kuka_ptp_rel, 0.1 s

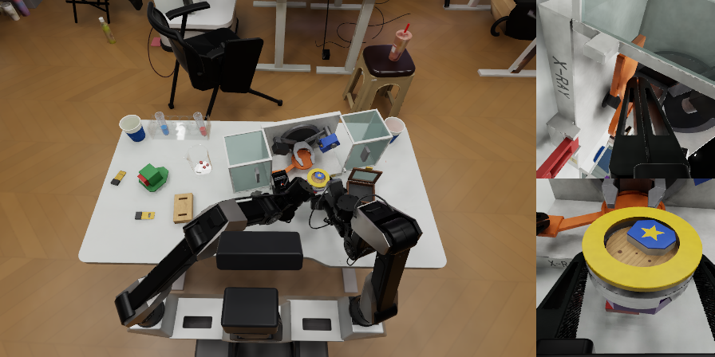R joints 22 112 -10 -88 -3 0, 366 -197 94, 93 31 -20, 32 -95 1, 72. L joints -57 143 -107 8 51 -142, 407 -75 70, 89 8 -45, 42 27 87, 0. Camera -93 -26 896, 51 -1 -86, 0 -100 1

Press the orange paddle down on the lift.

R: PTP_REL {A1 0.00, A2 1.04, A3 -0.53, A4 -0.04, A5 -0.01, A6 -0.02}
R: GRIP(54.9)
L: PTP_REL {A1 0.10, A2 0.42, A3 0.72, A4 -1.34, A5 -0.13, A6 0.18}
